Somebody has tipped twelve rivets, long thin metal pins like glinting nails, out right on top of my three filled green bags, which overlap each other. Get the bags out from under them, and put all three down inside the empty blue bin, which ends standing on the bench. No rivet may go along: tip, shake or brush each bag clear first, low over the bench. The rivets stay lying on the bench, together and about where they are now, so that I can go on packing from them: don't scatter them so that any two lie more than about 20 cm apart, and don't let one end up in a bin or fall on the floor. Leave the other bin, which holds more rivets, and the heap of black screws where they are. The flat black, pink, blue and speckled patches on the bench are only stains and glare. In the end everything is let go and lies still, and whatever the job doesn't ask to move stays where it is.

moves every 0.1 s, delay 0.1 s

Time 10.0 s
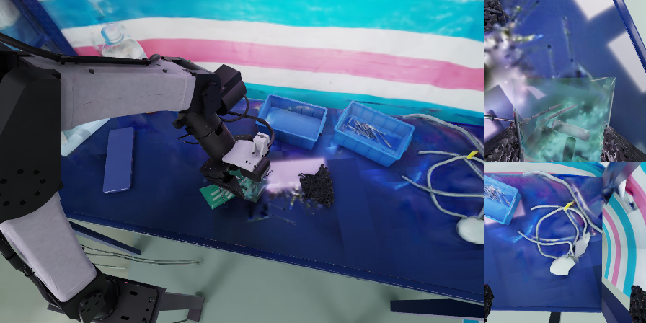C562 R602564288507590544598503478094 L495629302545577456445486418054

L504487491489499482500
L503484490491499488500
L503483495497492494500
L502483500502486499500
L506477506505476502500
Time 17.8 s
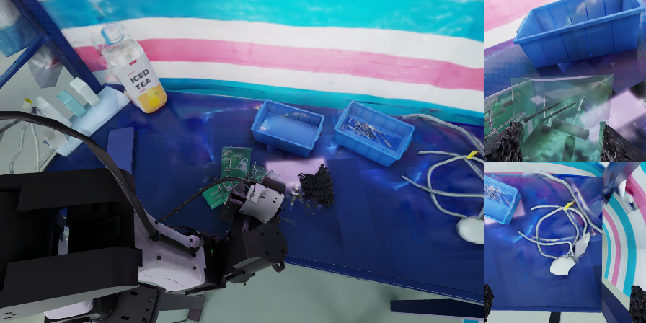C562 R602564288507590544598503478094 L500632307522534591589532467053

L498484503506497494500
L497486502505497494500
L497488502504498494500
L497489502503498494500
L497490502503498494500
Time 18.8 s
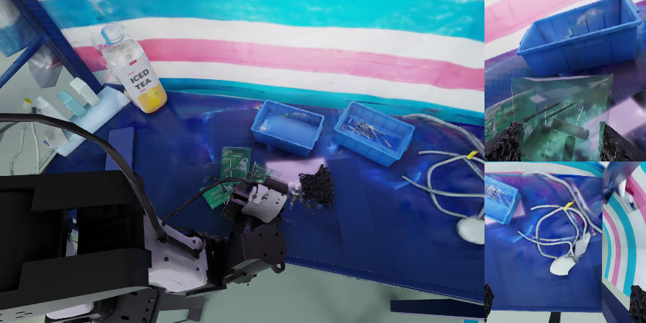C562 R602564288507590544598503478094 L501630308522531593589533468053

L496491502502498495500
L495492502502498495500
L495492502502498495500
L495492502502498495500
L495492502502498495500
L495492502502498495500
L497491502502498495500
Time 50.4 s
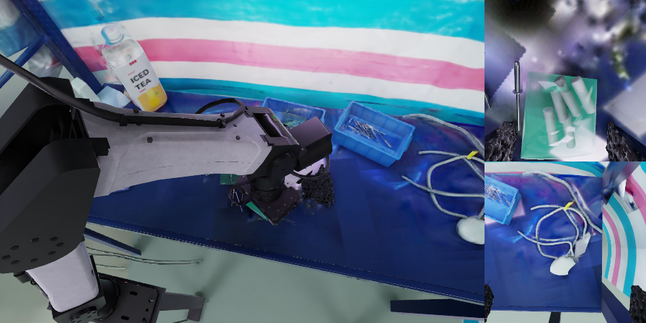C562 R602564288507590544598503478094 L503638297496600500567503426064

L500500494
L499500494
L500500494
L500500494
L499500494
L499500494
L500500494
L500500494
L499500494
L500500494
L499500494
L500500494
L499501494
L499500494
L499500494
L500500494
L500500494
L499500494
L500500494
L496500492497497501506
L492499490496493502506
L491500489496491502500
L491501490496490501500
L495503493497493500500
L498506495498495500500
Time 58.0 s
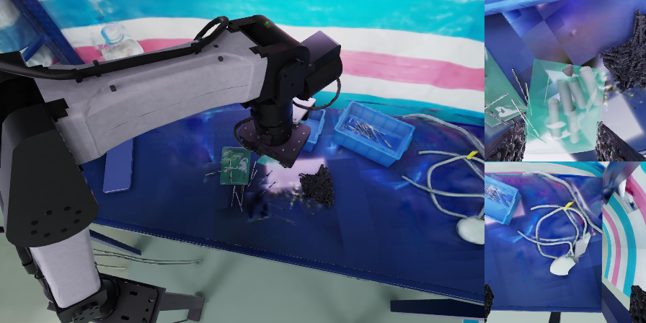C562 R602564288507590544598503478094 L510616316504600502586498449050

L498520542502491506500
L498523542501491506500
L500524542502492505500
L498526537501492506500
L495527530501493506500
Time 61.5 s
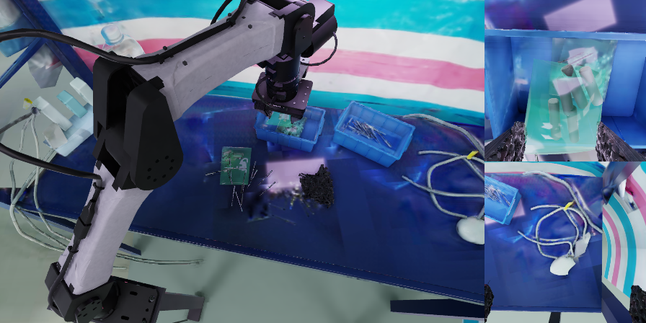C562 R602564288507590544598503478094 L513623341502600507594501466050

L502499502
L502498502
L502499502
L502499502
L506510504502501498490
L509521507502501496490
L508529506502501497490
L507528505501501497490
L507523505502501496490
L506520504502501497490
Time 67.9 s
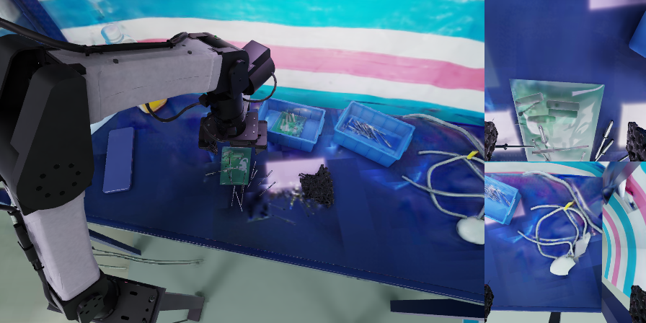C562 R602564288507590544598503478094 L487633327498600497600502494090

L500498500
L500497500
L500497500
L500497500
L500497500
L500497500
L499499502
L497501504502499499500
L497504505
L498506505
L500509505501500499500
L500513503
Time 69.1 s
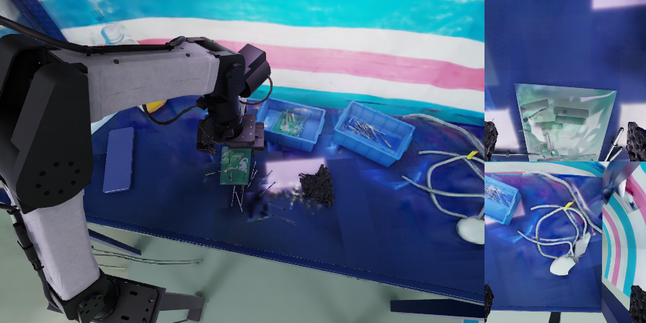C562 R602564288507590544598503478094 L486635327498600496600502495090

L500514502
L500515501
L501513501
L501514501
L500515500499501501495
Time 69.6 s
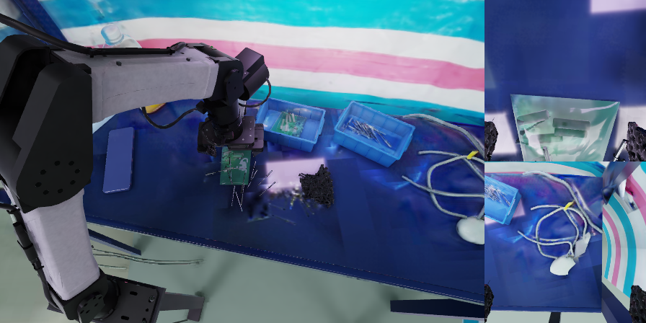C562 R602564288507590544598503478094 L486637328500600498600500496090

L499515500499501502495
L499515500499501502494
L499515500499501502494
L499514500499501502494
L498514499499501502494
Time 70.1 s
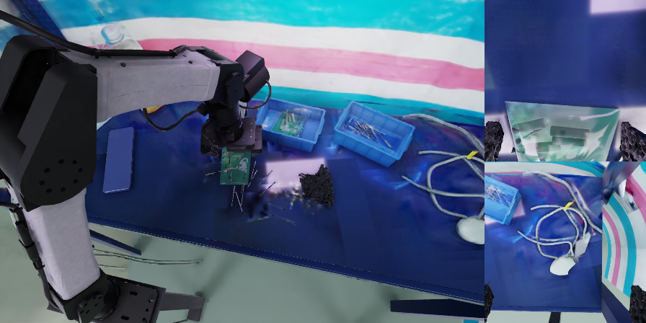C562 R602564288507590544598503478094 L486639328500600498600500496081

L498514499498501502494
L498515498498501502494
L498515498498501502494
L498515498498501502494
L498515498498501502494
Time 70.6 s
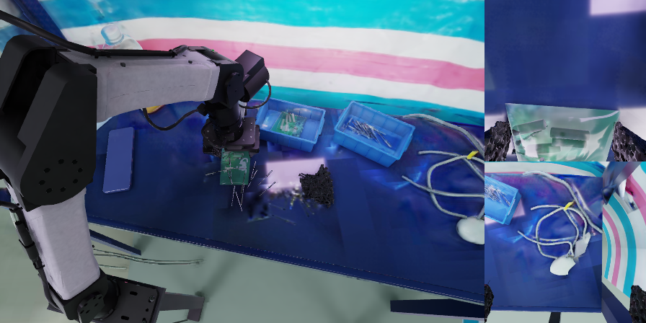C562 R602564288507590544598503478094 L486639328500600499600500496069

L498515498498501502494
L499515497498501502494
L498515497498501502494
L498515497498501502495
L498515497498501502507
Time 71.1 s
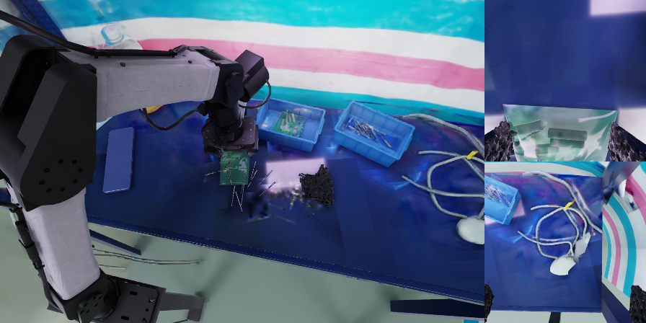C562 R602564288507590544598503478094 L486639328500600499600500496066

L497503495497501502500
L496492494496501503500
L498485496498501502500
L499477497499501501500
L502473504510501501500
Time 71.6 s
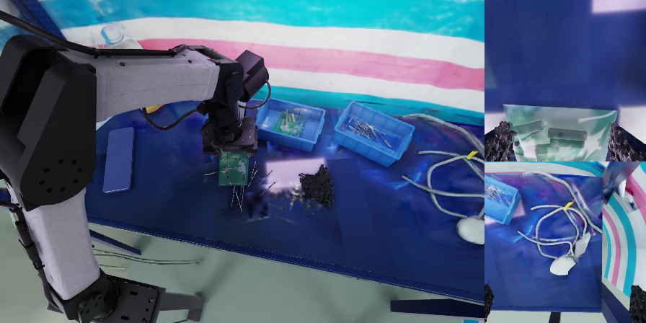C562 R602564288507590544598503478094 L485638328499600497600501496066

L504469510521501501500
L503466512528501500500
L504467514531501500500
L505470517532500499500
L505472519533498499500
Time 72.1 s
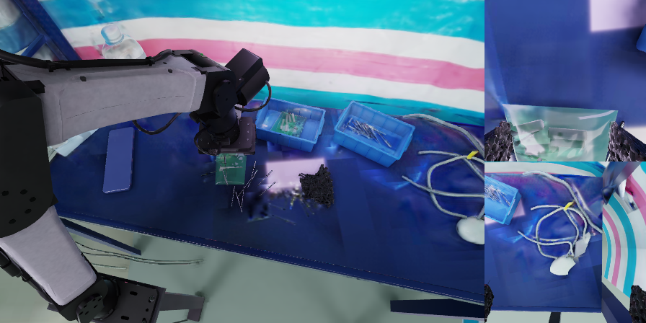C562 R602564288507590544598503478094 L485631327499599515600502494066

L505472518534498498500
L506470518534498497500
L507469517535498496500
L507467517536497496500
L508467514536497496500
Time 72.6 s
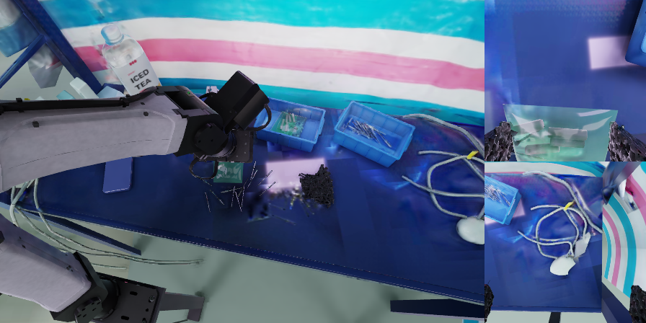C562 R602564288507590544598503478094 L484627326500590544600504493066

L508465512536497495500
L507466512533497495500
L506466511531497495500
L505467512523497497500
L504468511516497499500
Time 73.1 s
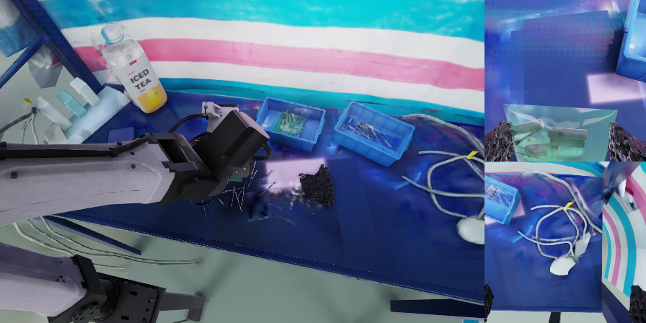C562 R602564288507590544598503478094 L484624325501574568600505493066

L507468512511504496500
L511469512508511494500
L516466513506522494500
L519467512503530496500
L525468511501536499500
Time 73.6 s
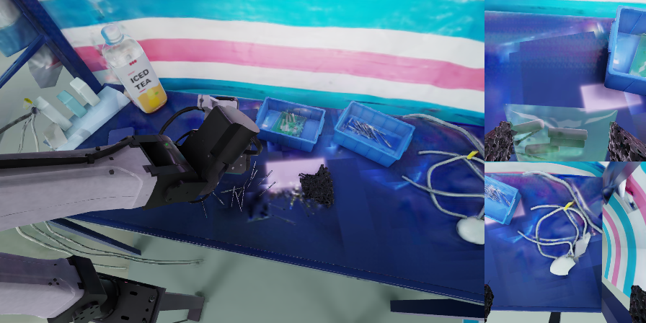C562 R602564288507590544598503478094 L484618327510571570599502484066

L532468509499540501500
L540473511498543501500
L544475513498544501500
L546482512498544502500
L545489508497544503500
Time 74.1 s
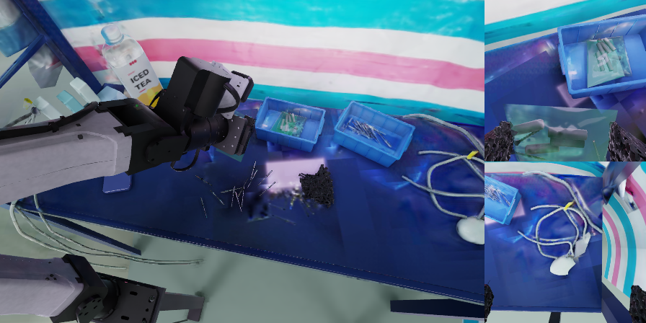C562 R602564288507590544598503478094 L494612333539576553581500441066

L545488508497544502500
L544484509499544501500
L542486508499544501500
L540489505499544501500
L536494502499544502500
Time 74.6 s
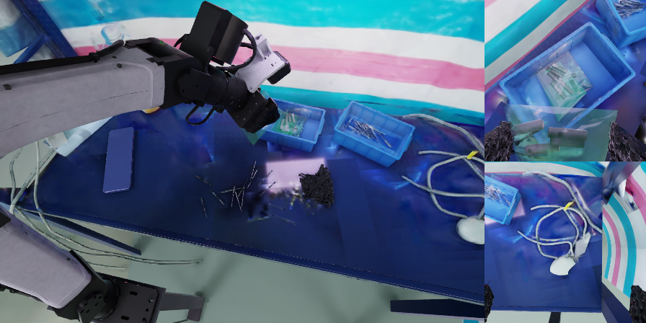C562 R602564288507590544598503478094 L507609338554579528548498412066

L532497500499544502500
L527501496498544502500
L524503493498544502500
L516506489498541502500
L509507485497537502500
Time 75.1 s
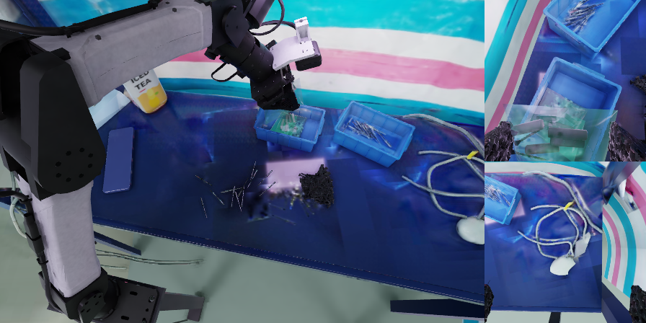C562 R602564288507590544598503478094 L520609344558581500502499400066

L502507484497531502500
L500506486497526502500
L499504489498519500500
L500501491499514499500
L500500491499509498500
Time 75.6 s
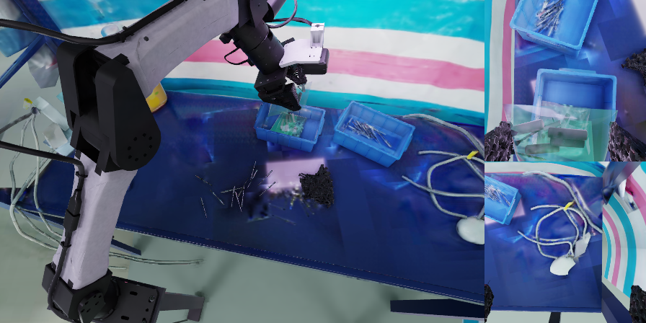C562 R602564288507590544598503478094 L522611343553583484471500404066

L502499494499506498500
L503500495498504498500
L503500495498504498500
L503499495498504498500
L503499495498503498500
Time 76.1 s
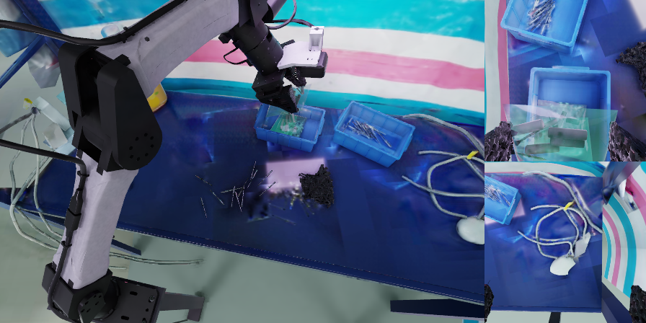C562 R602564288507590544598503478094 L522611343552584483468501405066

L504499496498503497500
L504499496498503497500
L504499496498503497500
L504499496498503497500
L504499496498503498500
L504499496498503498500
L503500497498502498500
L503501497498502498500
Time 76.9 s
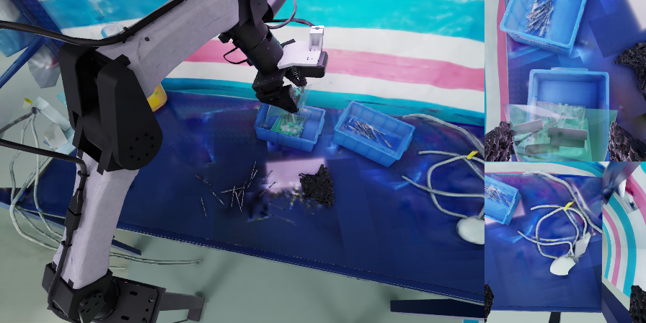C562 R602564288507590544598503478094 L522611342553583482467501406066

L502501497498502498500
L502502497498502499500
L502502497
L502502497
L502502497
L502502497
L502502497
L502502497
L502502497
L502502497
L502501498
L502500498
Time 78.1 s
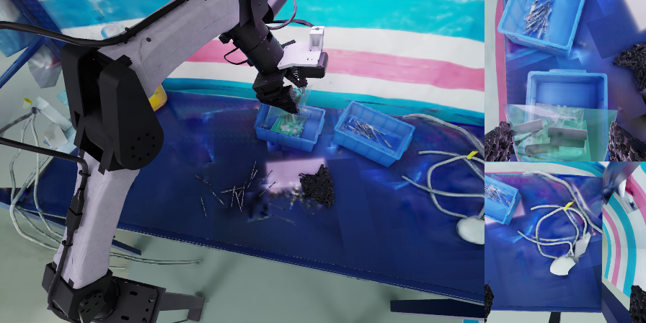C562 R602564288507590544598503478094 L522611342553583481466500406066

L502499499
L501499499
L501499499
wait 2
L502502500501501497490
L504505502503501495490
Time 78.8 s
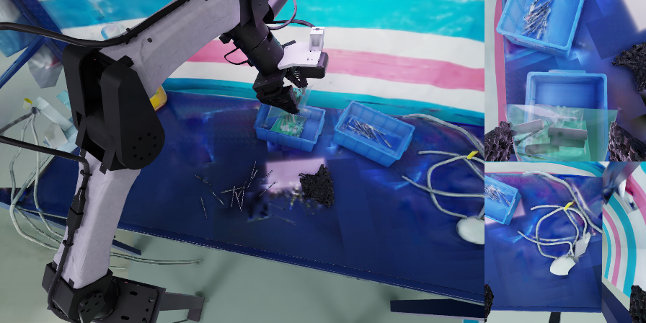C562 R602564288507590544598503478094 L522611342553582480466500406066

L503512502503501495490
L503510505505500495490
L505502508507500494490
L505499509508500494490
L505496509508500494490
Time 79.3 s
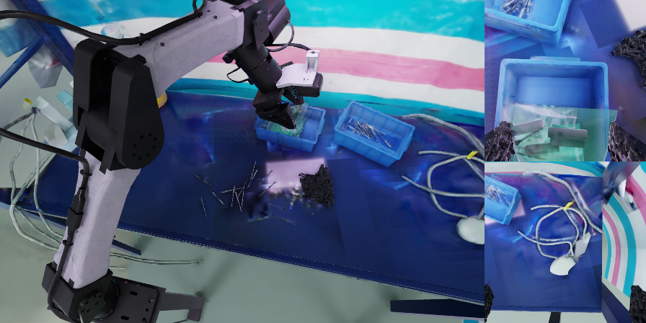C562 R602564288507590544598503478094 L521623340552582476466495406066

L505495507507500494490
L505491507507500495490
L504489507507500495490
L504487507506500495514
L503487505506500496511
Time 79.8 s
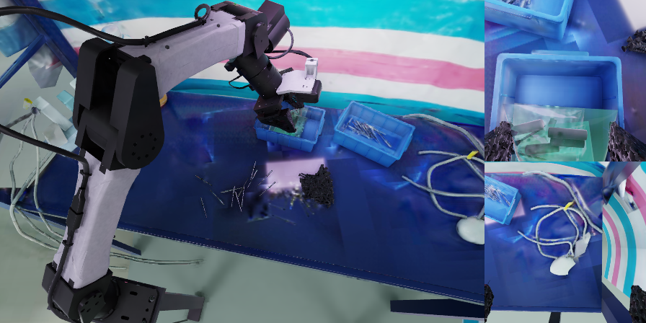C562 R602564288507590544598503478094 L522626341553582478465497406067

L503487505505500496507
L502487504505500496500
L501482502504500497500
L499477501503500498500
L499470500503500498500
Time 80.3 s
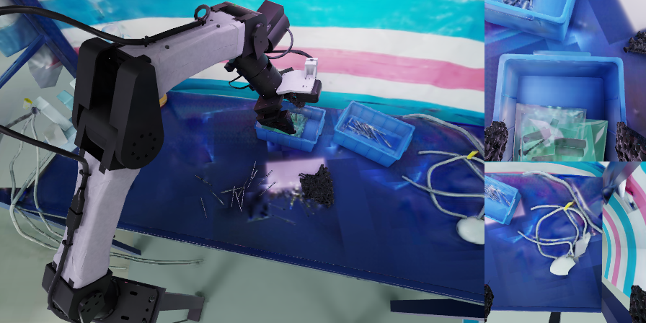C562 R602564288507590544598503478094 L522626341553582478465497406076

L500463501504500498500
L493449497506500502518
L485440493508499506518
L479439486508499508509
L476442483508500508500
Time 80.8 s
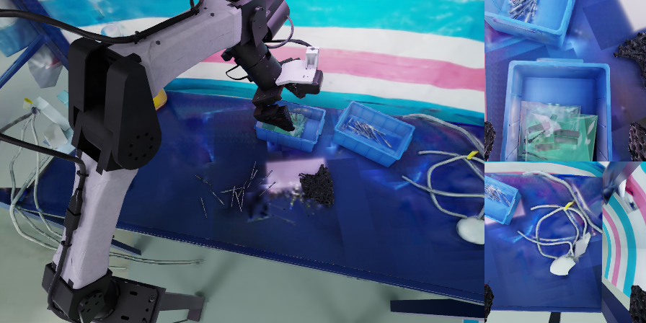C562 R602564288507590544598503478094 L521618340552583479466497406093

L478454483506500507500
L482468484503500507500
L487478488503500506500
L491481492504500504500
L495481496505500502500
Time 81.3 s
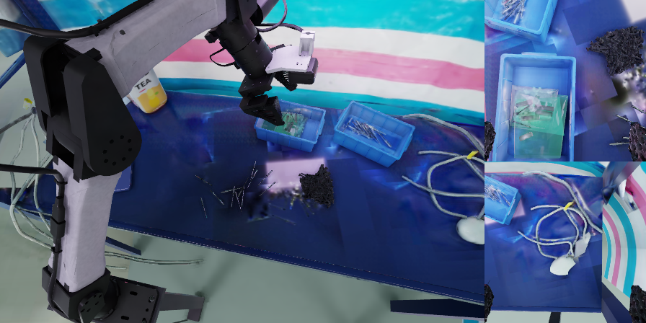C562 R602564288507590544598503478094 L515608336547586479467495406093

L496480497506500501500
L497480498506500501500
L497480498506500501500
L497480498506500501500
L497480498507500501500
L497480499507500501500
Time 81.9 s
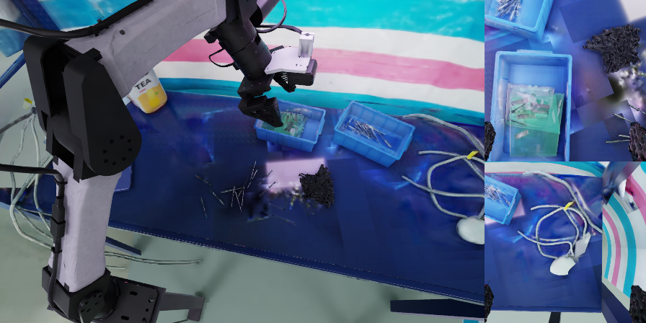C562 R602564288507590544598503478094 L514608335546586478467494406093

L498480499507500501500
L498480498507500501500
L498480499507500501500
L498480498507500501500
L498480498506501500500
L498480498506501500500
L498479498506501500500
L499479498507500500500
L499480498507500500500
L499480498506500500500
L498481499506500500500
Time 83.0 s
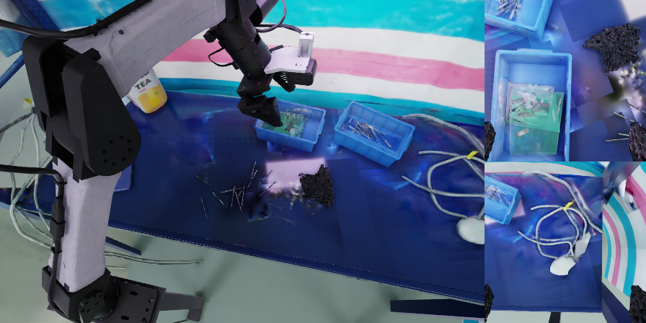C562 R602564288507590544598503478094 L514608335546586478467494406093

L499482499506500500500
L499481498506500500500
L499481498506500500500
L498481499506500500500
L499482499506500500500
L499481499506500500500
L499481498506500500500
L499481498506500500500
L499481498506500500500
L499482499506500500500
L499482499506500500500
L499483498506500501500
L499487498505500501500
L499489498504500501500
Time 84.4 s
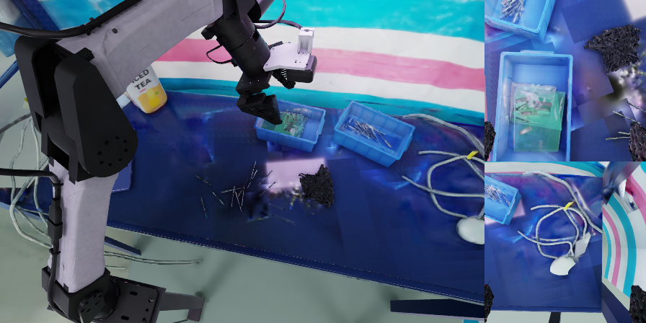C562 R602564288507590544598503478094 L514606335546586480467496406093

L499488498504500501500
L499489498504500501500
L499489498504500501500
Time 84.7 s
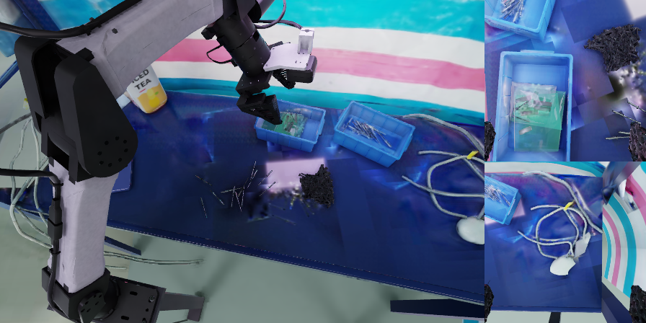C562 R602564288507590544598503478094 L514606335546586480467496406093

done
